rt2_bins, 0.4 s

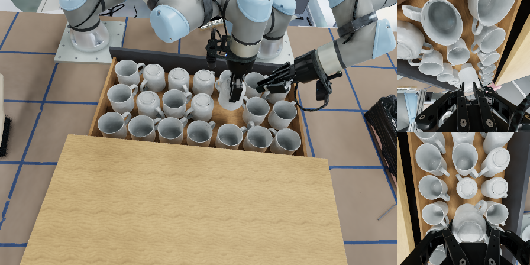R 368 171 164, 0 2 -100, -100 9 0, 74. L 380 252 204, -10 -69 -72, 89 -38 24, 26. Camera 878 14 795, -49 7 -87, 2 100 7

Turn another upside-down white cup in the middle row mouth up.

0 126 120 144 160 123 117 156 132 121 135 104 141 130 180
